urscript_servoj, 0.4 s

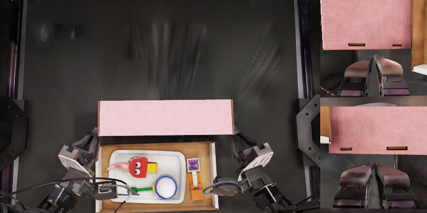R joints 41 14 46 -62 76 69, 2 -180 86, 82 35 -44, 47 1 88, 0. L joints -39 15 43 61 75 -69, 0 163 89, 83 -34 -44, -46 0 -89, 0. Camera -10 5 717, 12 0 -99, 0 -100 0
servoj([0.7130, 0.2396, 0.7976, -1.0845, 1.3302, 1.2121]) # right
rq_move(255) # right
servoj([-0.6863, 0.2545, 0.7564, 1.0709, 1.3038, -1.2043]) # left
rq_move(255) # left

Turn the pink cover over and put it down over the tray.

servoj([0.6654, 0.2642, 0.7490, -1.1072, 1.3220, 1.1747]) # right
servoj([-0.6437, 0.2818, 0.7068, 1.0914, 1.2956, -1.1693]) # left
